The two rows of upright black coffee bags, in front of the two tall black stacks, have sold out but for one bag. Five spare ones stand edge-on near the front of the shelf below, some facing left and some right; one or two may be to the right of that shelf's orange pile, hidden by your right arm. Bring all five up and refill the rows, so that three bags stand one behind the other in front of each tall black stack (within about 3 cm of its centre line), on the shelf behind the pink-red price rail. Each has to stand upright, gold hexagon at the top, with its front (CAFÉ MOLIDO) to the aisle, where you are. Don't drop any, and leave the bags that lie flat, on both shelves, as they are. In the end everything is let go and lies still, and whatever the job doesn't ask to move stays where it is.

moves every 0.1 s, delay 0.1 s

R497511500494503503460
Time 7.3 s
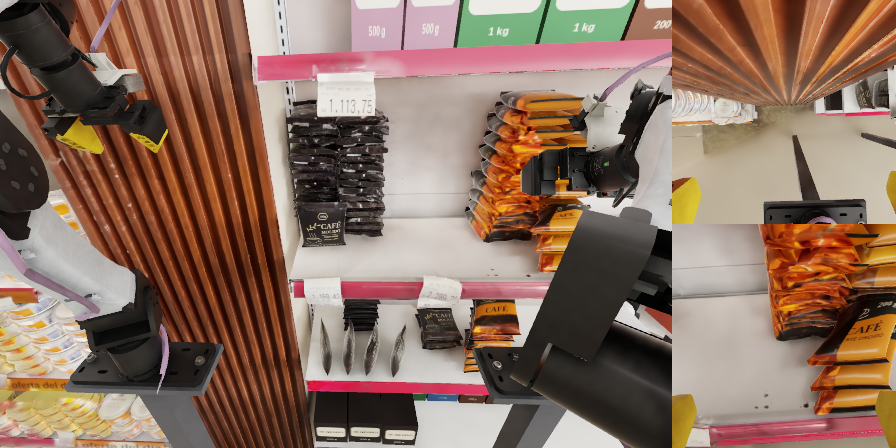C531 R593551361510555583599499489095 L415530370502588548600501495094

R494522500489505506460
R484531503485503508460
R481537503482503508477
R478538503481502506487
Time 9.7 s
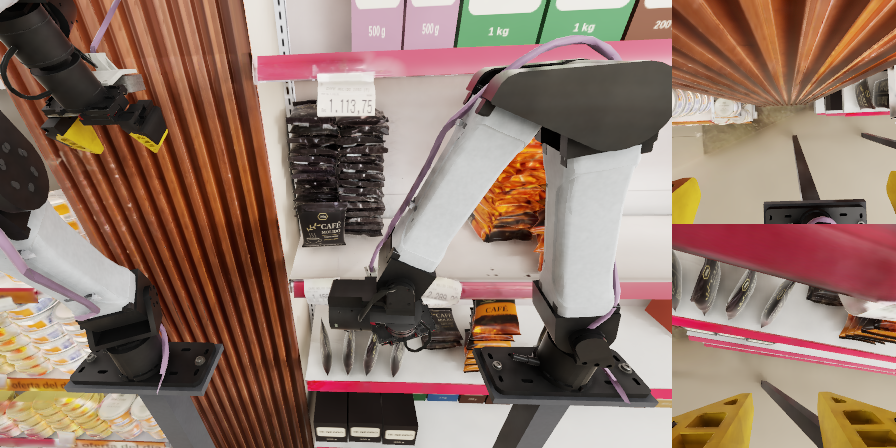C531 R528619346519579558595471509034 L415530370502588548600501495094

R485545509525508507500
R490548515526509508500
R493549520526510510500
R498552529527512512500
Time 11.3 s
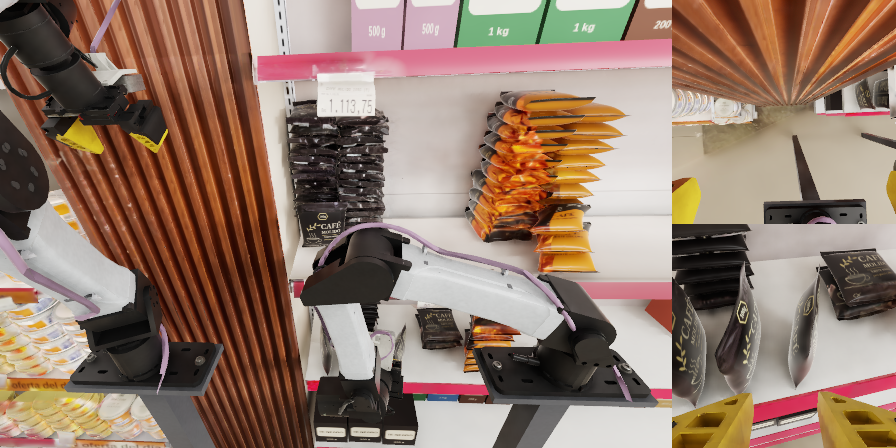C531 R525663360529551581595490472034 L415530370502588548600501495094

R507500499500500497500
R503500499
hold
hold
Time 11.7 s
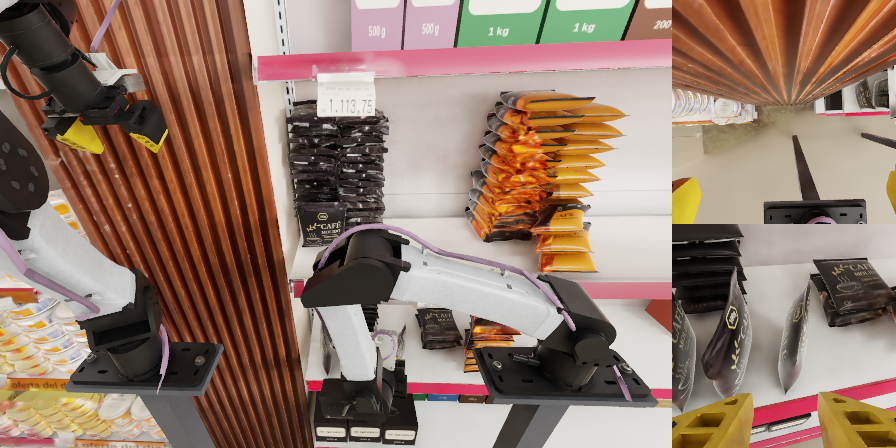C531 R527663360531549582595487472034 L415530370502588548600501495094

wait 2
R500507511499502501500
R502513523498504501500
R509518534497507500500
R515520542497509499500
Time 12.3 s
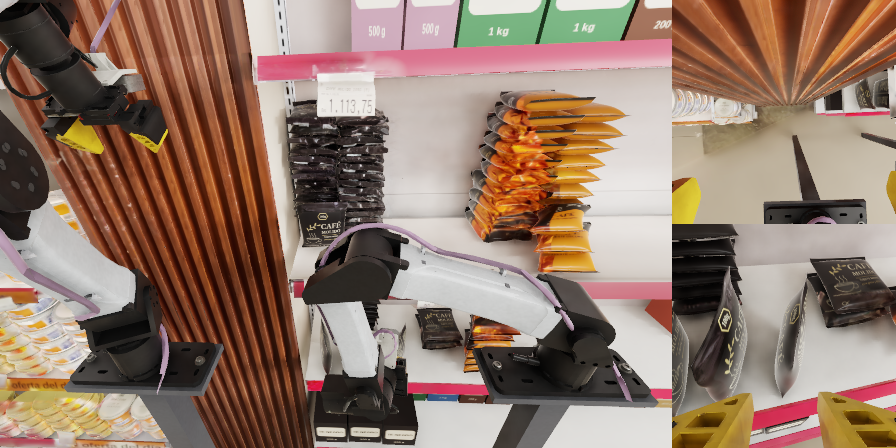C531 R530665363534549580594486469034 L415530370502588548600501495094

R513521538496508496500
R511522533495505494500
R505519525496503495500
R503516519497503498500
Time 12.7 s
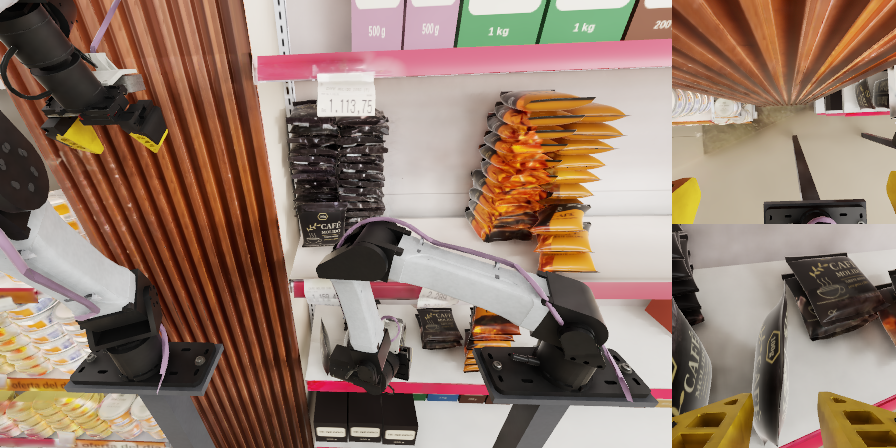C531 R537671374545550574589480459034 L415530370502588548600501495094

R499510512
R496505507
R496503504
R496502503
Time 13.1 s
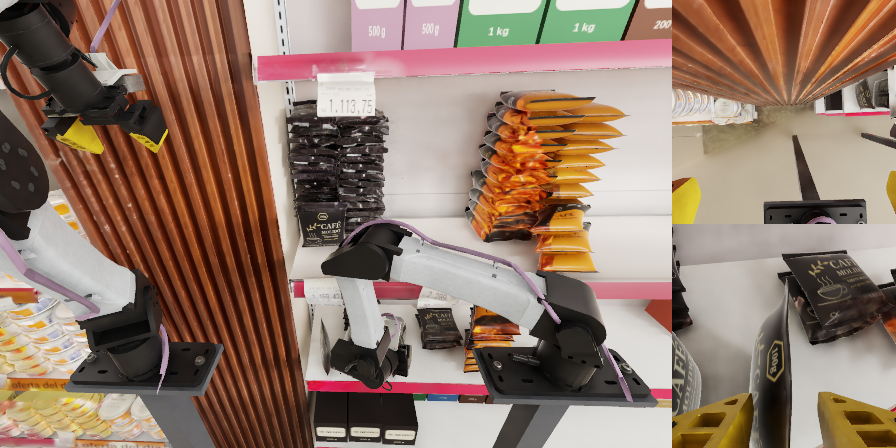C531 R538674377548550572588478457034 L415530370502588548600501495094

R496502503
R496502503
R497502503
R498502502
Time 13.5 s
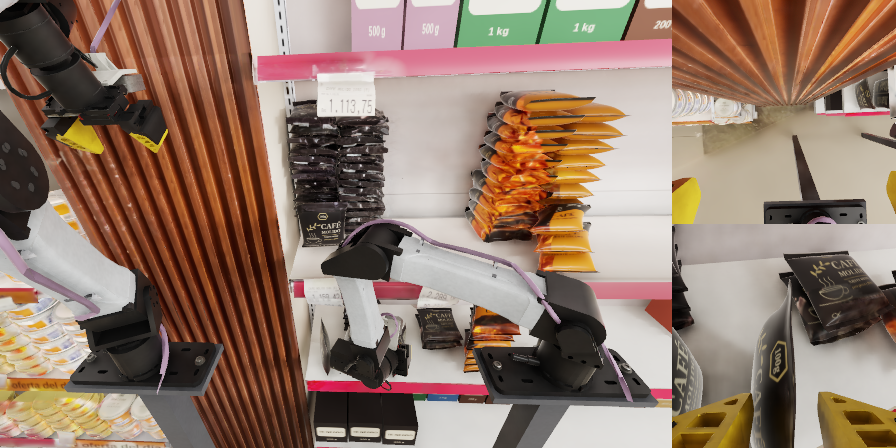C531 R537674378548550572588477458034 L415530370502588548600501495094

R498502501
R498502500
R499502499
R500502499
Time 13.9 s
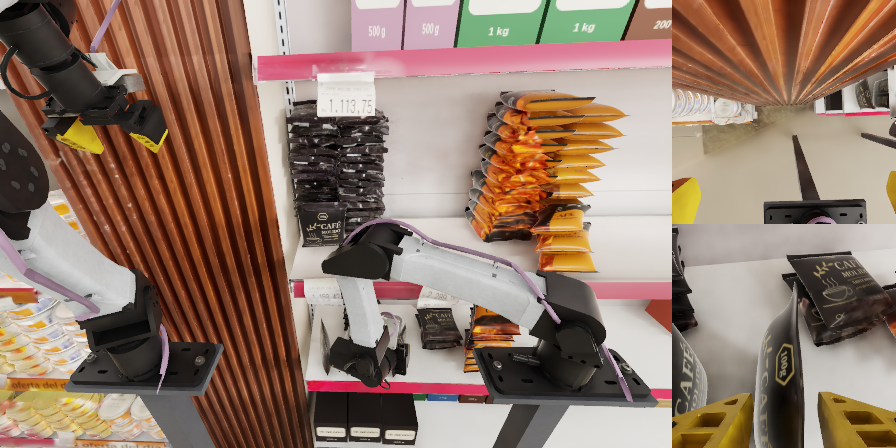C531 R537674378547551572588478458034 L415530370502588548600501495094

R501501499
R501501499
hold
hold
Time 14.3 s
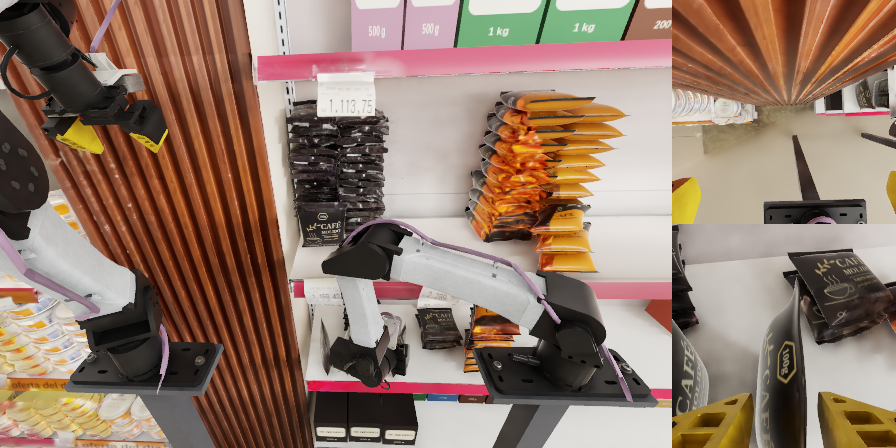C531 R537674378547551572588478458034 L415530370502588548600501495094

hold
R501500499500500499467
R500500499500500499467
R502495493499501500484
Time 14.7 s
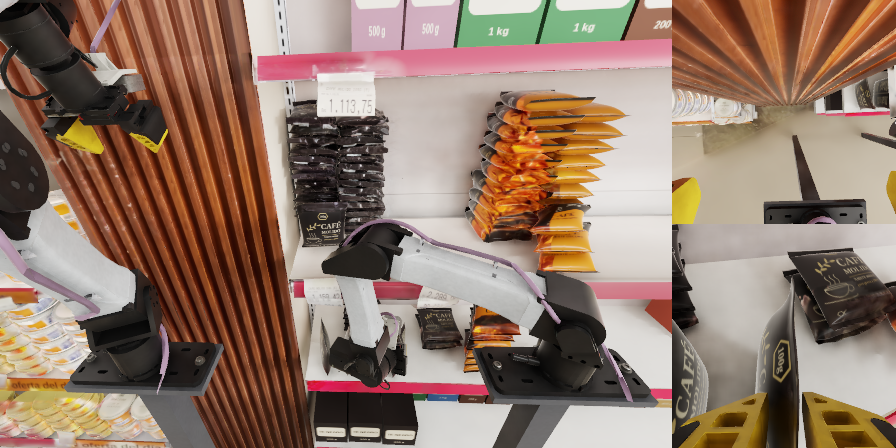C531 R537675378547551572588478458017 L415530370502588548600501495094

R504491486499502500485
R499487476499501500485
R493484467499500501490
R482474454499498502490
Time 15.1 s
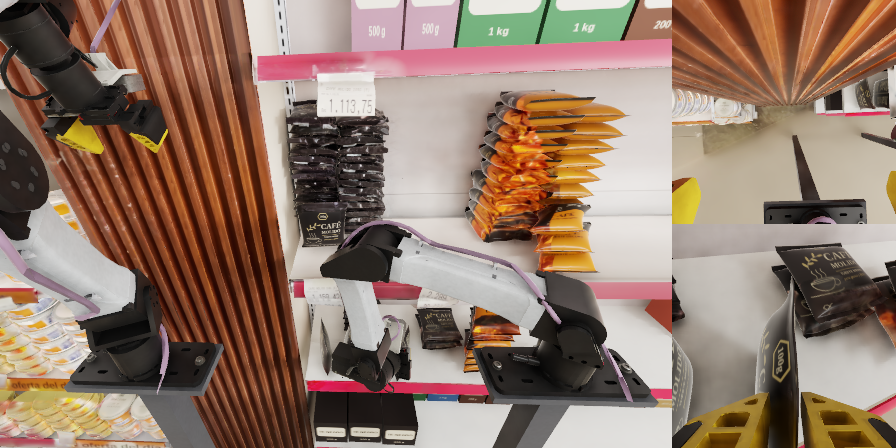C531 R539674374548552571587477457016 L415530370502588548600501495094

R476467444499497503490
R471453437497492500490
R470445434494487497490
R462438438489481497490
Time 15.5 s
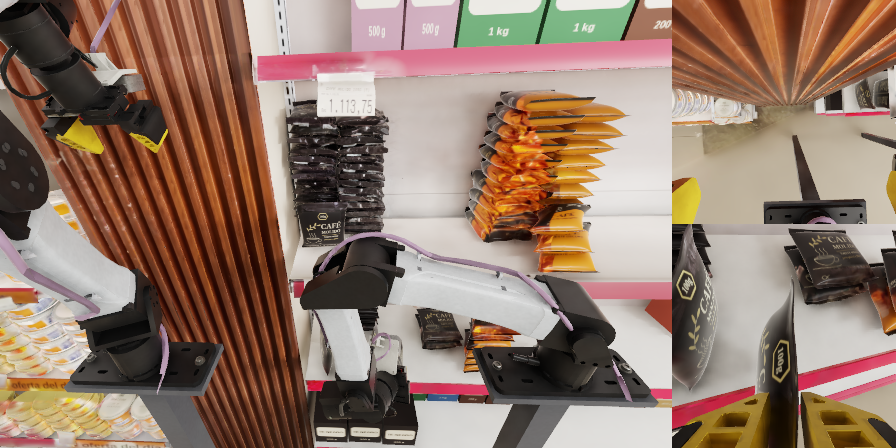C531 R530667356540555573592476468016 L415530370502588548600501495094

R453436444484476499490
R447433458480472500490
R443432468478468500490
R445433479478463500490
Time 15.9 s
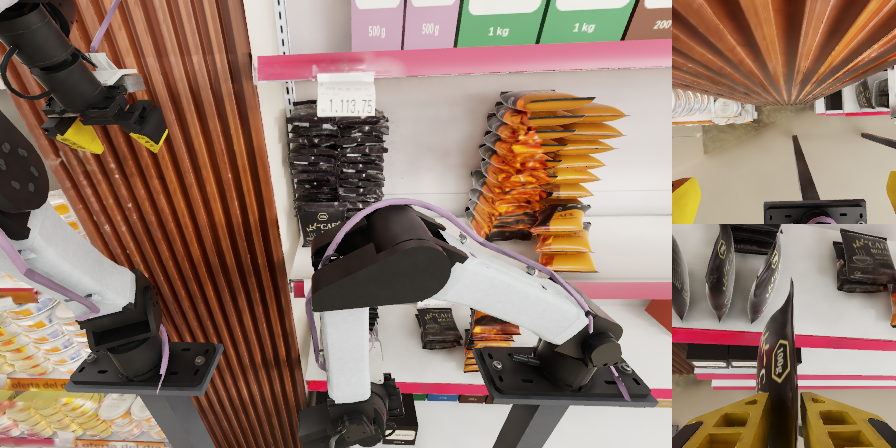C531 R515648338519567571597476497016 L415530370502588548600501495094

R446435483479459501490
R448436489482455504490
R449435494485453506490
R452431499489450511490
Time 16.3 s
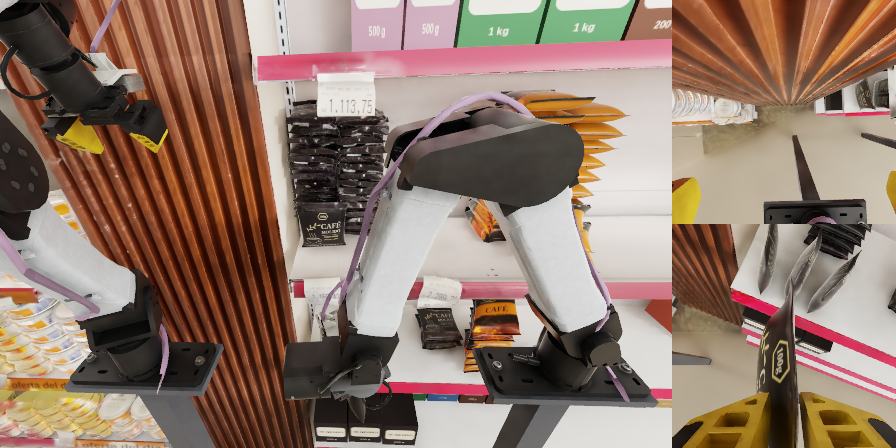C531 R502627335493582557591483537016 L415530370502588548600501495094

R453427502493448515490
R456418508498448523490
R457410513503447529490
R464407518508451534490
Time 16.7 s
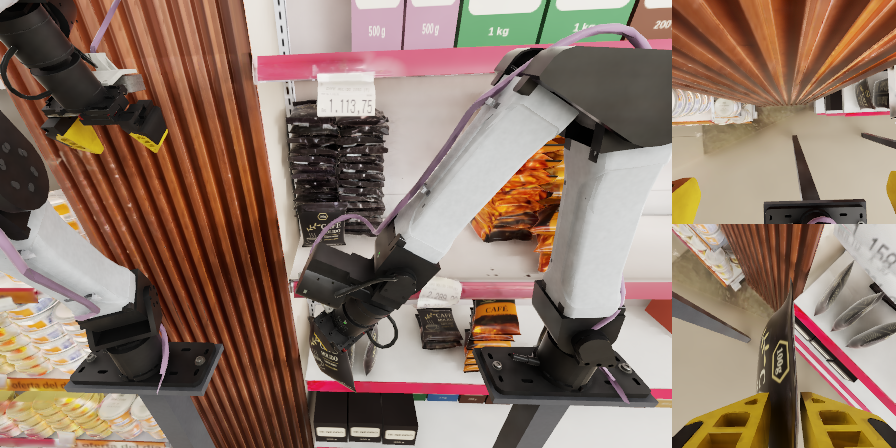C531 R494607339461584539569498573015 L415530370502588548600501495094

R469405522512455537490
R478407525517459537490
R485408527521461536490
R493423540525466528490
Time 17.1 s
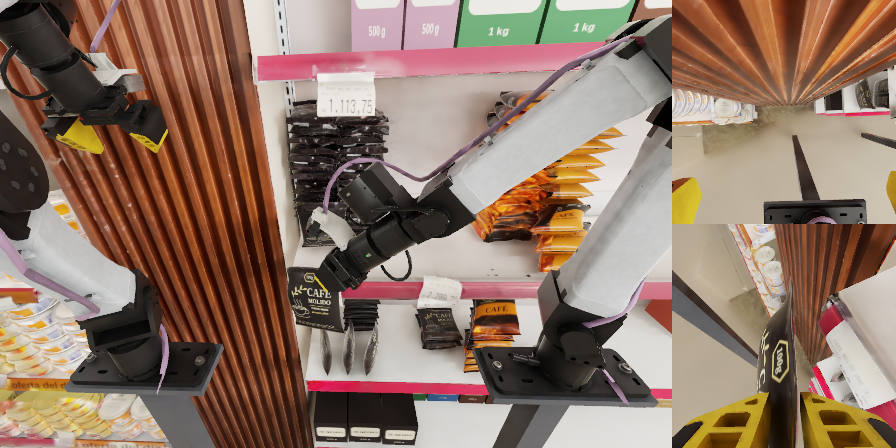C531 R491586352430567526541507591015 L415530370502588548600501495094

R498436553528471520490
R491456566529478511490
R482471575529482505490
R479486562523486503490
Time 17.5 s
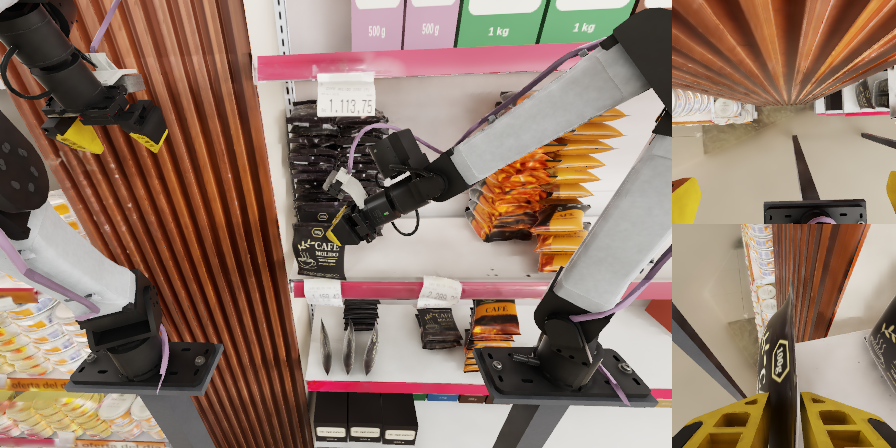C531 R494577374420555524524493597015 L415530370502588548600501495094

R481492549518490503490
R485489533513492505490
R488488526510495506490
R492492519506497505490
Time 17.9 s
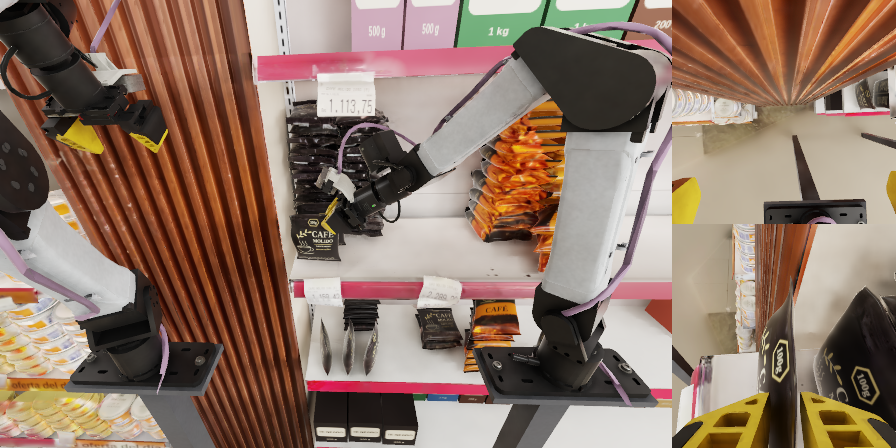C531 R491581389420555524517482597015 L415530370502588548600501495094

R495496514504499503490
R496495510504499502490
R497494507504499502490
R497494506503500501490
